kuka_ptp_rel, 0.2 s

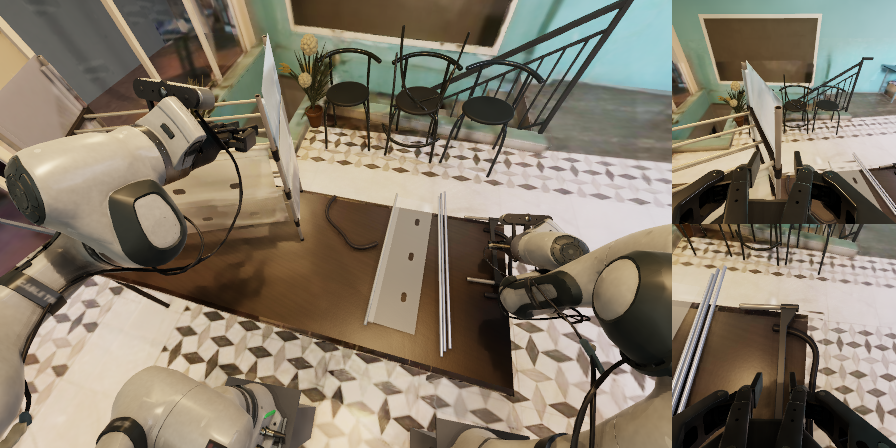R joints -6 20 -12 -141 -35 197 20, 585 -409 94, 54 -6 -84, -1 -100 6, 36. L joints -13 -49 11 -151 -12 166 21, 500 295 580, 89 -19 -42, -22 -98 0, 44. Camera 68 6 912, 54 15 -83, 16 -98 -7

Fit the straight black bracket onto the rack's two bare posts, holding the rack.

R: PTP_REL {A1 -0.87, A2 0.22, A3 0.05, A4 0.05, A5 -0.47, A6 0.66, A7 0.16}
R: GRIP(35.8)
L: PTP_REL {A1 0.08, A2 -0.01, A3 -0.07, A4 -0.02, A5 -0.06, A6 -0.04, A7 0.03}
L: GRIP(44.9)
